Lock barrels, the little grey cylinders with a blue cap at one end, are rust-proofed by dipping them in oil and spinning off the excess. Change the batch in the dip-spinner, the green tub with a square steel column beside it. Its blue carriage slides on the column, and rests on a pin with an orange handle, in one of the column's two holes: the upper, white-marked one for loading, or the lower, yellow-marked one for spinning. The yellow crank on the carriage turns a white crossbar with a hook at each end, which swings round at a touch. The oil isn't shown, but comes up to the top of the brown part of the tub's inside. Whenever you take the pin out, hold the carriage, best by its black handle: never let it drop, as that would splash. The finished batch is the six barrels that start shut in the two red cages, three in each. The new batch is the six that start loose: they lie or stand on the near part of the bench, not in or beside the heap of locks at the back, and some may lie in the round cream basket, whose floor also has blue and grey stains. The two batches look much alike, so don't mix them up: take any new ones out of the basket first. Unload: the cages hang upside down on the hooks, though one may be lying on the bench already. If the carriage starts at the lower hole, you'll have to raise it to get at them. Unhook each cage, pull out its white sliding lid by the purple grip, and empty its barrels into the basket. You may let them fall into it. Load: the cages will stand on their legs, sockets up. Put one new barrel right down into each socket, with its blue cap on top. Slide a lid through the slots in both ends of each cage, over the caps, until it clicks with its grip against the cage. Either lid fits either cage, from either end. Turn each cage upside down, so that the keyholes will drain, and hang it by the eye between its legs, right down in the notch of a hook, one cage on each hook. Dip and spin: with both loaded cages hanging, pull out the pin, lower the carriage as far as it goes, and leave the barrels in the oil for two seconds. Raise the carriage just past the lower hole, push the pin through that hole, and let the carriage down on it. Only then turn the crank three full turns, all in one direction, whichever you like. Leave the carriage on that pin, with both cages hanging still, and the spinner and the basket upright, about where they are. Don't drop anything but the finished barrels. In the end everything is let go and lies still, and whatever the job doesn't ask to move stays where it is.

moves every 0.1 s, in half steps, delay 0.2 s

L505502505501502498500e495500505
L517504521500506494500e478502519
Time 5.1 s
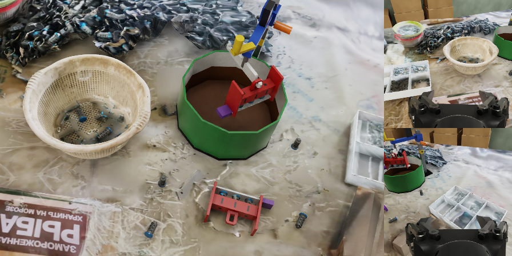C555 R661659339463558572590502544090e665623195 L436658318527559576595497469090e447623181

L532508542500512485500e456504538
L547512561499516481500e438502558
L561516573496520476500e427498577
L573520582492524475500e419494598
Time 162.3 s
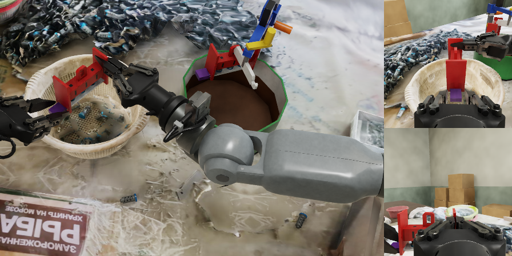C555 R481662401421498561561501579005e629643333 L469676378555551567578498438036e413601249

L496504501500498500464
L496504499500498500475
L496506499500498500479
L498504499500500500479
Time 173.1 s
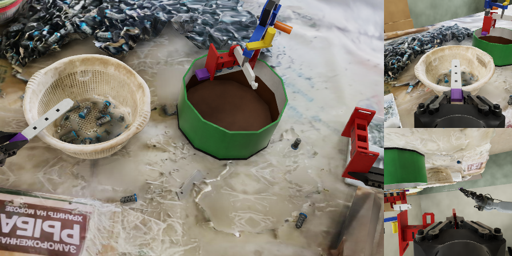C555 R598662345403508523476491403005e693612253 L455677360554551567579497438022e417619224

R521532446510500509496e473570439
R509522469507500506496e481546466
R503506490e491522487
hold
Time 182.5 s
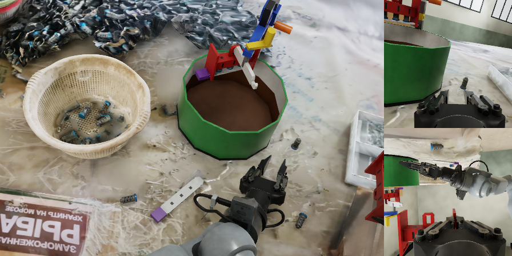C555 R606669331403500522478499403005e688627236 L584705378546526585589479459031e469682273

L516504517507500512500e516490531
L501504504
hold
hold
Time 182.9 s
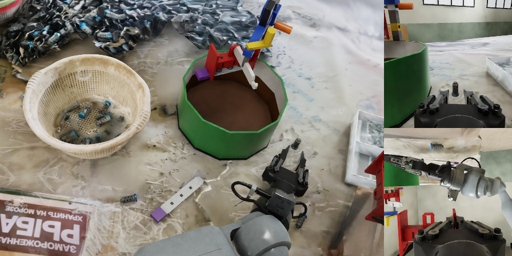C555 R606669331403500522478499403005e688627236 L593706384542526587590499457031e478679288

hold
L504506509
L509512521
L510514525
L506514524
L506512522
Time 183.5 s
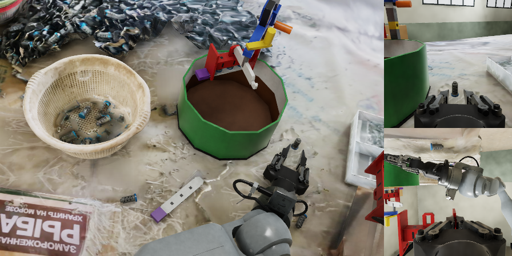C555 R606669331403500522478499403005e688627236 L594707387542526587590499457031e480679289

L503508518
L503506513e502492515
L501504511e501490517
L503502505500500500469
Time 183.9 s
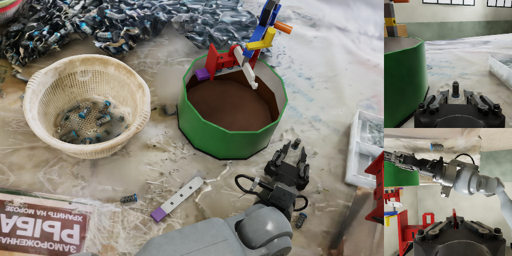C555 R606669331403500522478499403005e688627236 L595709390542526587590499457031e482679291

L501502502500500500469
L500502500500500500479
L500500500500500500487
L500500500500500500487
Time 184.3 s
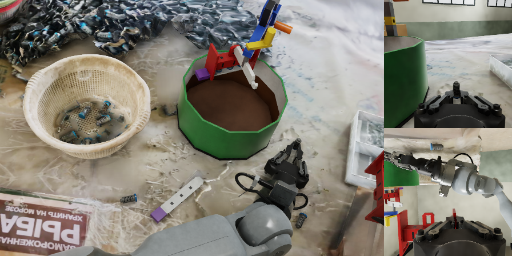C555 R606669331403500522478499403005e688627236 L596710391542526587590499457014e482678293

L500500500500500500487
L500488500
L500478500
L499468502
L499466504
L499464502
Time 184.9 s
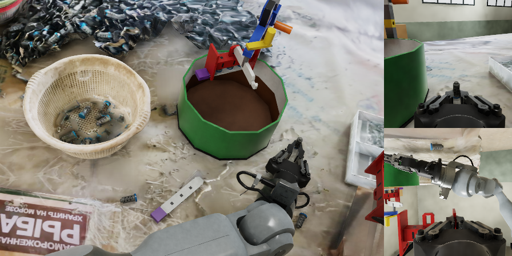C555 R606669331403500522478499403005e688627236 L596707391542527587590499457014e482677293

L500466500
L499480502e493490510
L499492502e495492509
hold
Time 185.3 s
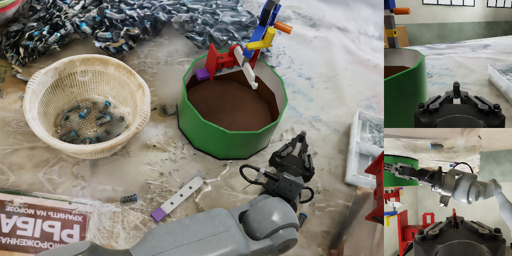C555 R606669331403500522478499403005e688627236 L596702391542527587590499457014e481677294

hold
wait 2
L499490504504502499490e495498503
L502464509516508496490e484492506
L507428512533516493490e470484510
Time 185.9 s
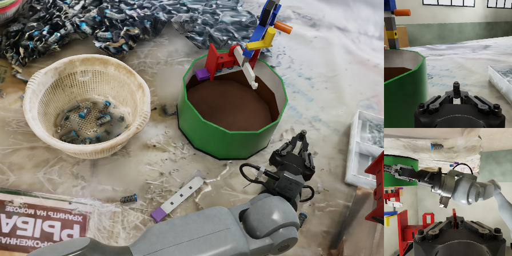C555 R606669331403500522478499403005e688627236 L596701391542526587590499457014e480675296

L513400504548524493490e460476516
L519388483555534495490e451468518
L526386451561544498490e445464518
L526398420562550503490e444460516
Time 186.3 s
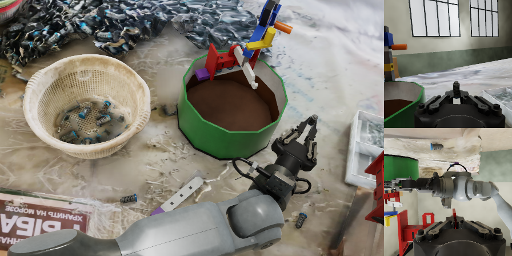C555 R606669331403500522478499403005e688627236 L598684392555500584583508445014e474672297

L526424393559554506490e447460512
L517454378553554511490e450462509
L508482382546548513490e457466507
L500498402534538512490e468472504
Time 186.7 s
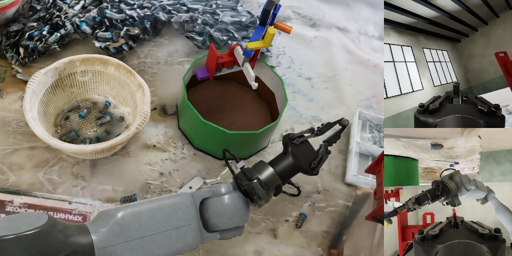C555 R606669331403500522478499403005e688627236 L604665373581470550559537428014e463664300

L498506439520522510490e481482503
L498506479507508504490e492492500
L500500494
hold
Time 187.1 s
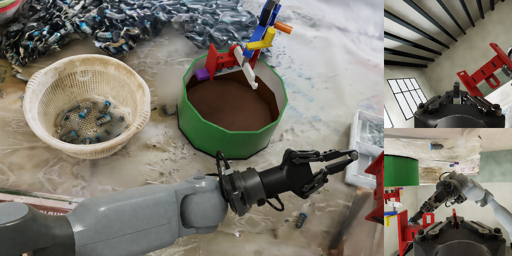C555 R606669331403500522478499403005e688627236 L604664357592468524539556427014e457659301

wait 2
L502502501544484512490
L500502500587470524490
L500498500601464526490
L500496500599464525490
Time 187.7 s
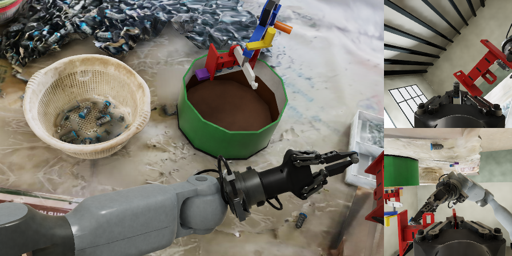C555 R606669331403500522478499403005e688627236 L604664357592469523539573444014e457660301

L501496498599466525490
L501498496599466525490
L502498499601466526490
L502500499601466526490
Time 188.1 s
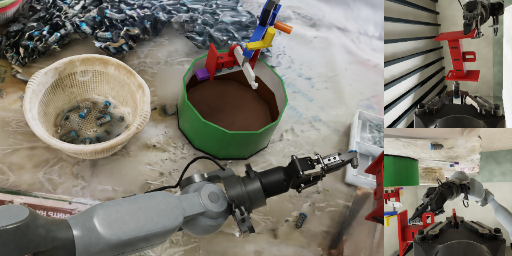C555 R606669331403500522478499403005e688627236 L603664357592469525526594520014e458660301

L502500501599464525490
L499502502598464527490
L500502500556480516490
L499500502513496504490e502510492
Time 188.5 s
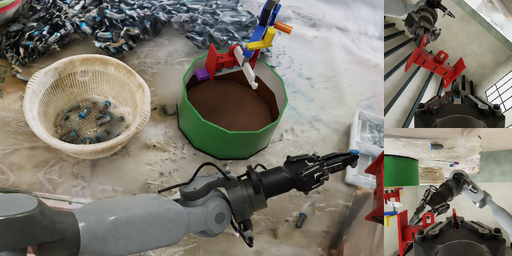C555 R606669331403500522478499403005e688627236 L603663357591468526495555583014e459657304

Le501516488
hold
hold
L505486495508504500490e503500503
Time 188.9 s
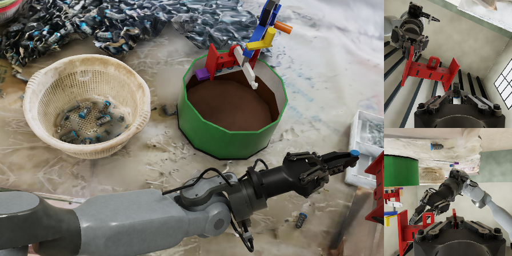C555 R606669331403500522478499403005e688627236 L603663357591469526489542590014e459657305

L517458482529514502490e512498510
L529436471548524505490e521494520
L528434473556528507490e524490525
L520452481549524510490e523490523
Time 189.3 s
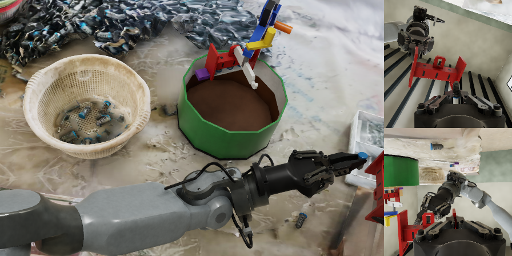C555 R606669331403500522478499403005e688627236 L606658353594467514496529596014e460657306

L510476494533512509490e515492514
L503490503513504504490e505496505
hold
hold
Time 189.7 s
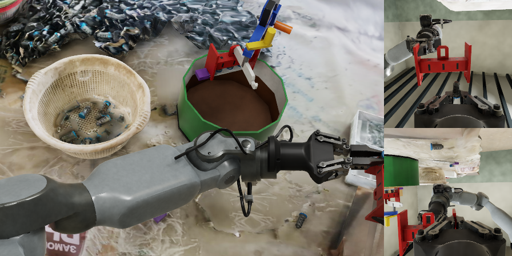C555 R606669331403500522478499403005e688627236 L610650349596472491509500600014e464655309

hold
hold
L508500500
L515502498499500498490
L519504499
